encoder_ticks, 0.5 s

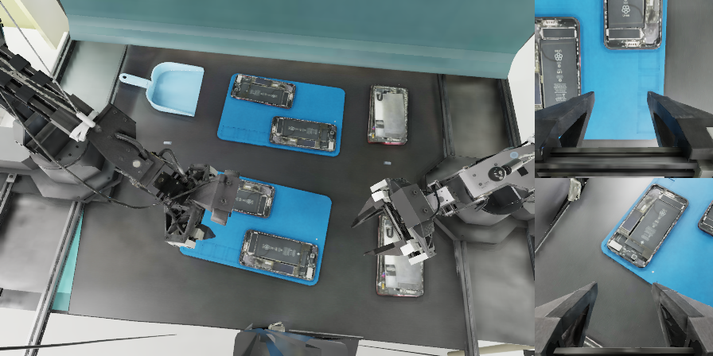R joints 28 -25 63 2 4 -1, -142 -187 125, -34 66 -67, 89 45 0, 50. L joints -23 -2 33 10 36 -24, -136 105 103, -7 -40 -91, -99 12 2, 50. Camera -320 -8 778, 39 2 -92, 10 -99 2
2369,1759,2769,2075,2094,2036,50,1783,2027,2427,2161,2455,1777,50

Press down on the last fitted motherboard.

2366,1747,2779,2125,2104,1988,50,1777,2009,2448,2163,2458,1774,50
